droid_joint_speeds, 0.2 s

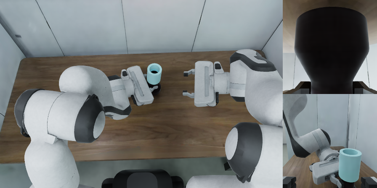R joints -9 -6 -8 -145 76 95 -96, 433 -178 209, 15 97 -21, 99 -16 1, 78. L joints -12 19 -5 -132 -118 116 21, 515 -48 95, 32 -93 -16, 95 32 1, 44. Camera -47 4 1013, 48 0 -88, -3 -100 -2

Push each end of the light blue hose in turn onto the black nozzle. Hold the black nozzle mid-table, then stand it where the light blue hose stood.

[-0.13, -0.23, -0.06, 0.02, -0.36, -0.02, 0.21, 0.01, -0.09, 0.16, -0.06, 0.28, -0.06, 0.15, -0.05, 1.00]
